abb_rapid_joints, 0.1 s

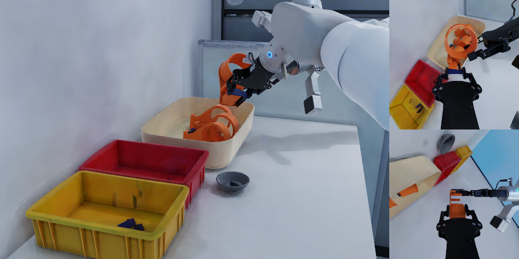R joints 52 67 -69 -93 -76 -11 -26, 530 -169 215, 60 78 -17, -55 57 61, 48. L joints -78 23 79 -93 -72 49 14, 537 -92 208, 55 -53 -64, -80 -55 -24, 40. Camera 339 814 453, 30 -89 -35, -95 -32 0
T_ROB_R: MoveAbsJ [51.5,67.1,-68.6,-92.9,-75.9,-10.7,-26.0], vmax, fine, tool0;
T_ROB_R: g_MoveTo 48.0;
T_ROB_L: MoveAbsJ [-78.2,23.2,79.5,-93.0,-72.3,48.8,13.9], vmax, fine, tool0;
T_ROB_L: g_MoveTo 40.1;

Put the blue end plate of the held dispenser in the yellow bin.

T_ROB_R: MoveAbsJ [51.5,67.3,-68.6,-92.9,-75.9,-10.6,-25.3], vmax, fine, tool0;
T_ROB_R: g_MoveTo 4.2;
T_ROB_L: MoveAbsJ [-78.6,26.3,77.5,-97.7,-74.7,51.1,15.5], vmax, fine, tool0;
T_ROB_L: g_MoveTo 0.0;
